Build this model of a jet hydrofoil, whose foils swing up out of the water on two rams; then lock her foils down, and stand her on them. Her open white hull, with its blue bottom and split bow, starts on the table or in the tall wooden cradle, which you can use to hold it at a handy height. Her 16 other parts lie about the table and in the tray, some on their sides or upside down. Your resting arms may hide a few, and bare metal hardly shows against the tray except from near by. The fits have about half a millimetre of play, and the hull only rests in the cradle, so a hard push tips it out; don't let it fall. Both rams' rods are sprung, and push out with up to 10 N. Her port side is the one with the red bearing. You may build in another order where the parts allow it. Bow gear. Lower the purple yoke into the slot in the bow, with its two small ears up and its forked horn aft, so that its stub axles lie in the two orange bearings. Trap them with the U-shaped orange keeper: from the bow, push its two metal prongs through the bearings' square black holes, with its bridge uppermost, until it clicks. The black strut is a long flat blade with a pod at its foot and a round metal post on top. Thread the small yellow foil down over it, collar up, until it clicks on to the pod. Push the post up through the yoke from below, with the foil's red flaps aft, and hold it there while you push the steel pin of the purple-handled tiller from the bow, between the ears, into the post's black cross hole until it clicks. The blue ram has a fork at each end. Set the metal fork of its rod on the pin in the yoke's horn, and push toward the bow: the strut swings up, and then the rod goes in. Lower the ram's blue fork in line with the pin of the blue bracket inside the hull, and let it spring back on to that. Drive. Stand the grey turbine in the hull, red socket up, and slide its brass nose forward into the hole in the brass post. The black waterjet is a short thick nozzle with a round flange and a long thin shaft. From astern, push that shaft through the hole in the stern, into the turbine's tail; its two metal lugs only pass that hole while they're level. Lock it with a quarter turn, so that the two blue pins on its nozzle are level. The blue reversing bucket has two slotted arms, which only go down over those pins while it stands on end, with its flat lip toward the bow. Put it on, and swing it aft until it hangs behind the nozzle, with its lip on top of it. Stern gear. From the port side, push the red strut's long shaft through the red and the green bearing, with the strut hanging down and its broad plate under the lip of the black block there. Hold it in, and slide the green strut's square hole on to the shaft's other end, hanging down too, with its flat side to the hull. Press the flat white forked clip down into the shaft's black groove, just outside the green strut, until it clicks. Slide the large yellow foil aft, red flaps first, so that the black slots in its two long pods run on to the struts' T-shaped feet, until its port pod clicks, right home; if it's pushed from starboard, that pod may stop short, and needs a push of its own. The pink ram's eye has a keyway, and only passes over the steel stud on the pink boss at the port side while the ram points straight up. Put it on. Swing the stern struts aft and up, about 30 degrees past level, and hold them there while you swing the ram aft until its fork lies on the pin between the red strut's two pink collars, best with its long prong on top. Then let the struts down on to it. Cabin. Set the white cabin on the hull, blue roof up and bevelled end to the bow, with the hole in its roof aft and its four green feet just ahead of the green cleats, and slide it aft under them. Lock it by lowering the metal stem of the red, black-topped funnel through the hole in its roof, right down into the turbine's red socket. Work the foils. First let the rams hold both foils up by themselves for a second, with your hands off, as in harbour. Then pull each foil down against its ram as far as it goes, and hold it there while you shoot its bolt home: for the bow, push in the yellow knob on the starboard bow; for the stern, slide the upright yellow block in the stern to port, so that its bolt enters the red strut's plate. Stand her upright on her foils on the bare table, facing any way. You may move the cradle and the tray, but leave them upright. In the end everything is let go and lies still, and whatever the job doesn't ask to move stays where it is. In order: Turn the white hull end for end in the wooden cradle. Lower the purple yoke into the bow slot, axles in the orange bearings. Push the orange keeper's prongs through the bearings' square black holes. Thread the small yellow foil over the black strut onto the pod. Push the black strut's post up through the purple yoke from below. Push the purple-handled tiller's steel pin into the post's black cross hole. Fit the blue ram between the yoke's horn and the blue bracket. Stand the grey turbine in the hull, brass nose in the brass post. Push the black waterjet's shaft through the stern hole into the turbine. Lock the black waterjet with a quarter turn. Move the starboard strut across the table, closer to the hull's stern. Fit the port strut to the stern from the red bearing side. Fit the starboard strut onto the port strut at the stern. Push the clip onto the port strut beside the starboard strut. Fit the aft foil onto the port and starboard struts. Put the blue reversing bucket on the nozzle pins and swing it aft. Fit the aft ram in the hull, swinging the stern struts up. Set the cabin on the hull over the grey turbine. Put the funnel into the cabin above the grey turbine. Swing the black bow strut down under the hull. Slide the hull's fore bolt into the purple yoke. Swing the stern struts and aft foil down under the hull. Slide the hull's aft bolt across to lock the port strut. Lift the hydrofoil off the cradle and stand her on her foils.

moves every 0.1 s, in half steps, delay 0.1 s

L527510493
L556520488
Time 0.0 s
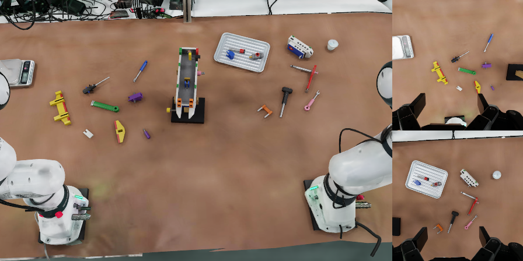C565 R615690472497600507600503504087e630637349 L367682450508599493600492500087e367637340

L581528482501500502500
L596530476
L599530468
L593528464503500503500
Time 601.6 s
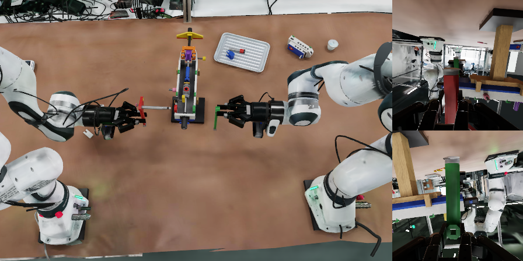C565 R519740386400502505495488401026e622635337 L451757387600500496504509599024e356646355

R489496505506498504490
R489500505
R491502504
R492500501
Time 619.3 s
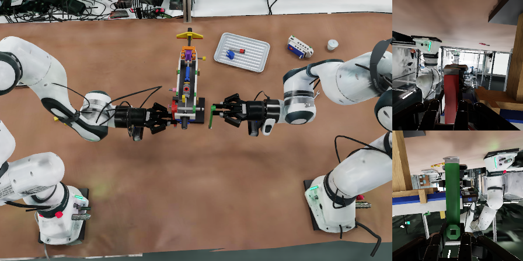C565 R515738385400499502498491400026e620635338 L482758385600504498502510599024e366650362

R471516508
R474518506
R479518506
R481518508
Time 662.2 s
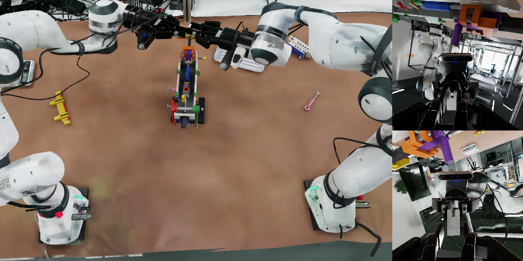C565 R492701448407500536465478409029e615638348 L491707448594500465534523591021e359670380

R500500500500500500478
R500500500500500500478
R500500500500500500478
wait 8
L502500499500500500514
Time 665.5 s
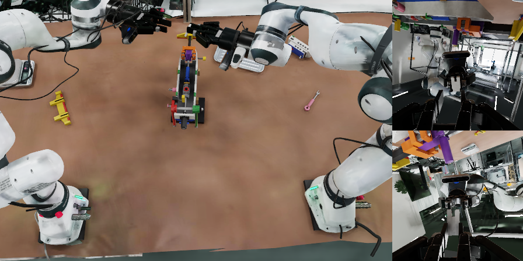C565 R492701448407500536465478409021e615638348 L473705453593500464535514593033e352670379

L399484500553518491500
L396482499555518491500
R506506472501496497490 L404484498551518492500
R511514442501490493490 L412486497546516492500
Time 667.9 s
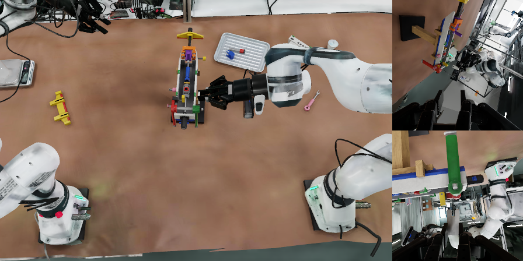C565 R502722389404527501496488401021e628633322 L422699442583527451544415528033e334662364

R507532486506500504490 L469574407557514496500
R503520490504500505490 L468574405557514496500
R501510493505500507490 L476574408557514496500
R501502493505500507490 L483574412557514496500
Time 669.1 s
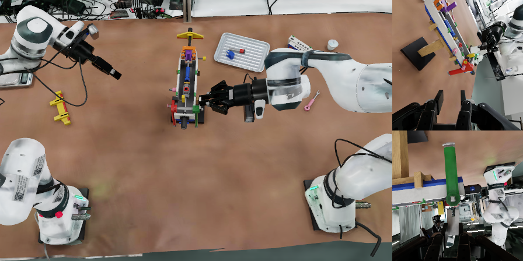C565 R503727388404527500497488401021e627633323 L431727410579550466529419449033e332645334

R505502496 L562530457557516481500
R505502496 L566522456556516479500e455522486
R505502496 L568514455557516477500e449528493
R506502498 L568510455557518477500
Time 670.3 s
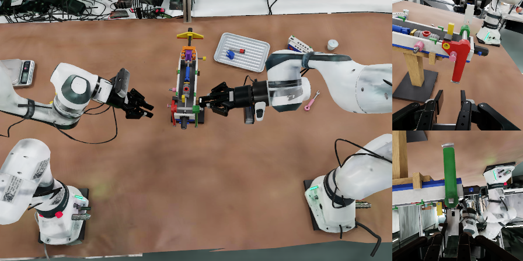C565 R503728387403526500497490401021e627633323 L458753389582557490502479402033e323655345

R503496503 L550474495516508481500
R503496503 L545474503510504483500
L542476509509504485500
L541478511508502488500
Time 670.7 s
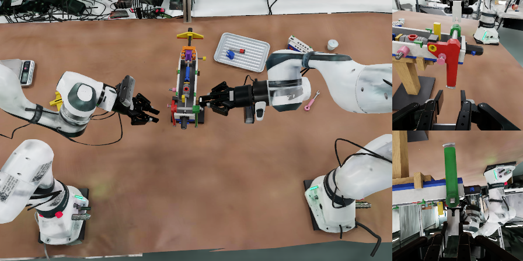C565 R503728387403526501497490401021e627633323 L463756386584554491498486401033e322662353

L541476511508502488500
L541474516508502488500
L541472516505502487500
L542472518505502487500
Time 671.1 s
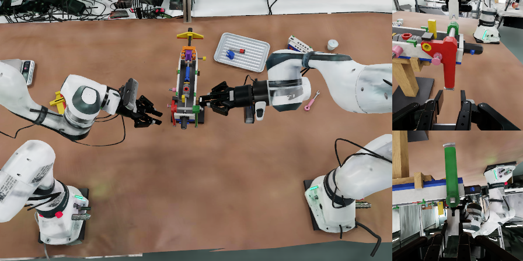C565 R503727387403526501497490401021e627633323 L466758385583554491498488401033e323665358

L535470518505502487500
L532468519505502487500
L527466519505502487500
L524464521504500488500
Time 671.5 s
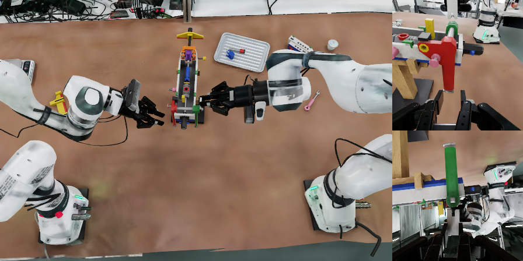C565 R503727387403526501497490401021e627633323 L468758384584554491497488401033e324666360

L523464519504500488500
L523464519504500488500
L523466519504500488500
L523466519504502490500
L522466517504502490500
L522466517504502490500
L522466517504502490500
L522466517504502490500
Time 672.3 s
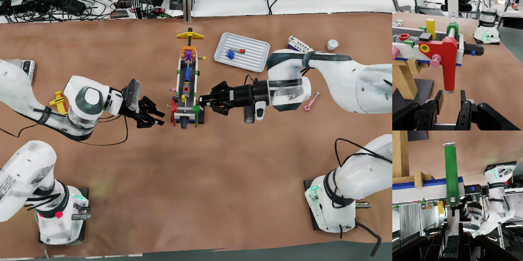C565 R503727387403525501497490401021e627633323 L468758385584554491497488401033e324667361

L522466517504502490500
L521468515504502490500
L518474508503502490500
L512482502501502493500
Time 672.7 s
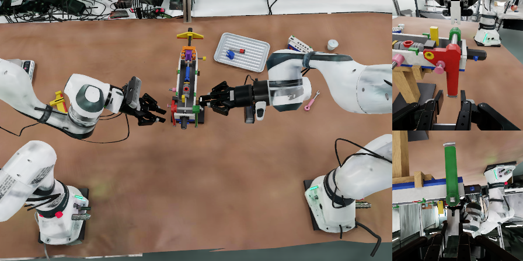C565 R503727387403525501497490401021e627633323 L470756387585552492497490401033e323668362

L506490498
L502494499
L500496500
hold
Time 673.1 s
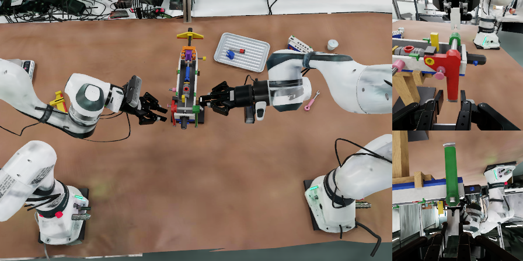C565 R503727387403525501497490401021e628633322 L471754387586550491496490401033e323670363

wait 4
L515508500504500500500
L526516500508502499500
L531520502509502501500
L537522500506502500500
L533520502
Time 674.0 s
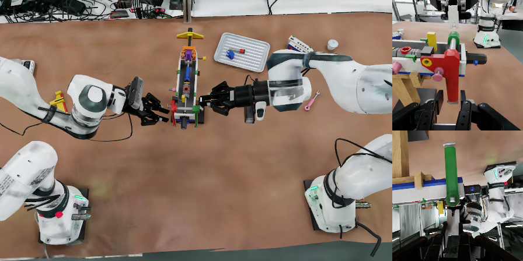C565 R503727387403525501497490401021e628633322 L473756387586550492495493400033e324672366

L528518504
L521516504
L519514505
L519512503
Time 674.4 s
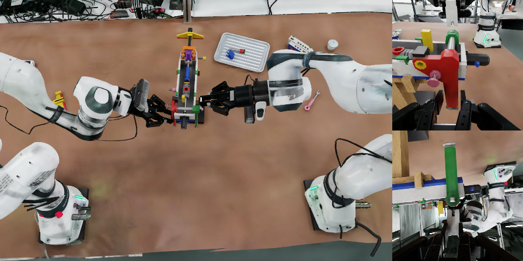C565 R503727387403525501497490401021e628633322 L477758386586550492494493400033e328675371

L519512503
L519512503
L512510504
L508506503
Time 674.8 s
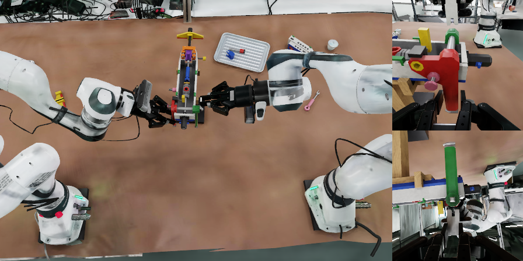C565 R503727387403525501497490401021e628633322 L479759386586550492494493400033e329677373

L504504505
L502504506
L502504504
L502504504
L502504504
L502504504
L502504504
L502504504
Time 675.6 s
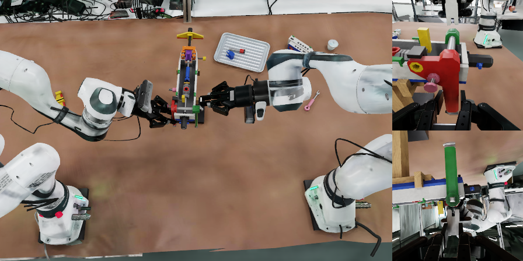C565 R503727387403525501497490401021e628633322 L480760386586550492494493400033e330678374

L501504502
L502504499
hold
hold
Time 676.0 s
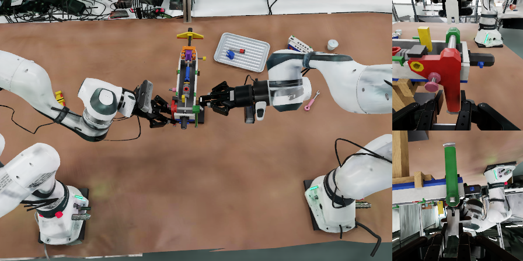C565 R503727387403526501497490401021e628633322 L480760387586550492494495400033e330678374

hold
hold
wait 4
L500500500500498500466
L500500500500498500466
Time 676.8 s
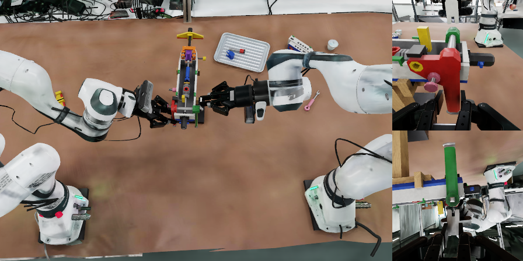C565 R504727387403526501497490401021e628633322 L480760387586550493494495400032e330679375

L499500498500500500468
L499500498500500500475
L499500498498500501475
L498500496498500501475
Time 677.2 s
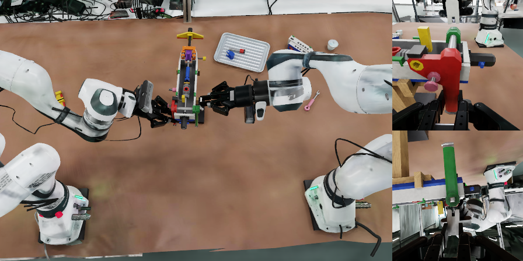C565 R504727387403526501497490401021e628633322 L480760387586550493495495400024e330679375

hold
hold
hold
hold
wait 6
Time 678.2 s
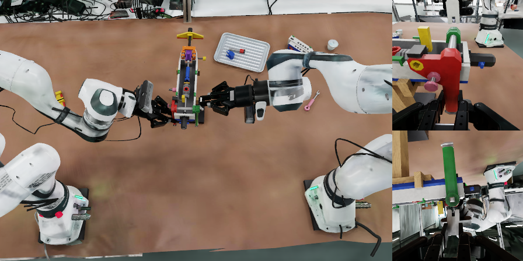C565 R503727387403526500497490401021e628633322 L480760387586550493495494400025e330679375

R500502500
R499502498504500498490
R499504498
R499504498506500498490
R502506499507500497490
R502506499508500499490
R502508499510502498490
R503508501512502497490
R503510501512502497490
R503508501513502499490
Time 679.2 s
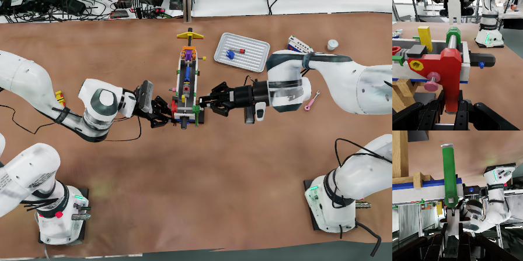C565 R503727386404526500497491400021e628633322 L480760387586550493495494400025e330679375

R503508501513502499490
R503508501513502499490
R503510503511502500490
R503512503509504501490
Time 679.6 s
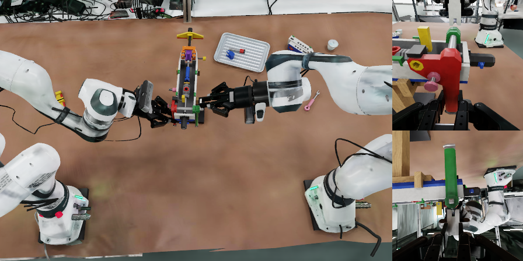C565 R503728386404527500498494400021e628633322 L480760387586550493495494400025e330679375

R503510503506504500490
R503510503506504500490
R502508504506504500490
R502508504506504500490
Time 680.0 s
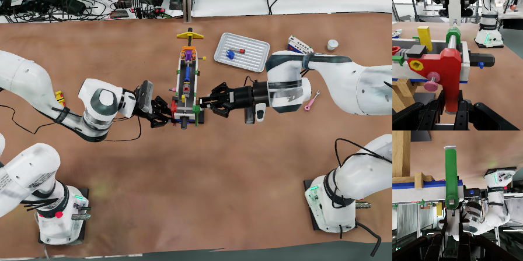C565 R503728386404527500498495400021e627633322 L480760387586550493495494400024e330679375

R502508504506504500490
R502508504507504501490
R502506504505504502490
R502506504
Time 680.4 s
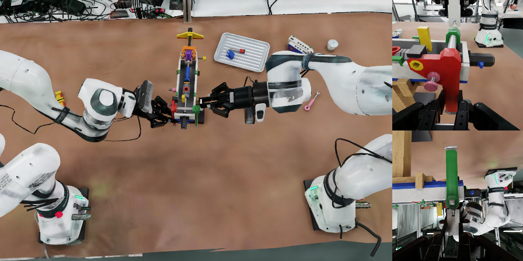C565 R504728386404527501498496400021e627633322 L480760387586550493495494400024e330679375

R501506502
R501504502
R501504502
R501504502
R501504502
R501504502
R501506502
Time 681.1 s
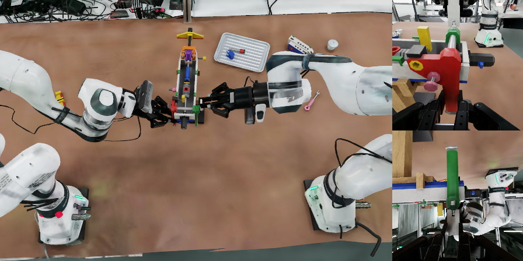C565 R504729386404527502497497400021e627633322 L480760387586550493495495400024e330679375

R500504500
hold
hold
hold
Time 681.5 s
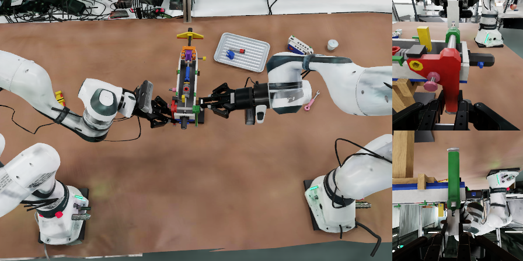C565 R504729387404527503496498400021e627633322 L480760387586550493495494400024e330679375

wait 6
R496502500
R495504498
R496504500
R496504500
R496504500
R496504500
R496504500
R496504500
R496504500
R496504502
R496504502
R496502502
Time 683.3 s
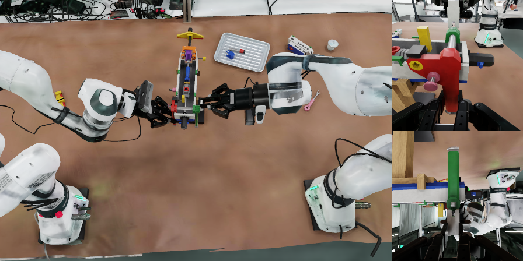C565 R504729386404527503496498400021e627633322 L480760387586550493495494400024e330679375

R496502502
R496500502
R496500502
R496500502
R496500502
R496500502
R496500502
R497500503
R497498503
R497498503
R497498503
R497498503
R499498503
R499498503
hold
R500500504
R500502504
R500502504
R500502504
R500500504
